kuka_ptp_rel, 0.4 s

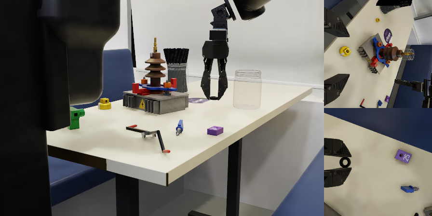R joints -96 -43 104 -81 20 -70 65, 425 -192 83, -1 1 -100, -36 93 1, 25. L joints -79 125 -88 -137 64 16 -42, 313 302 204, 46 -64 -61, -81 -59 0, 84. Camera -680 -699 297, 83 53 -21, 54 -84 0

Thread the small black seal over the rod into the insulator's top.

R: PTP_REL {A1 -7.48, A2 5.96, A3 2.58, A4 -4.97, A5 -21.48, A6 25.72, A7 13.76}
R: GRIP(13.0)
L: GRIP(85.0)
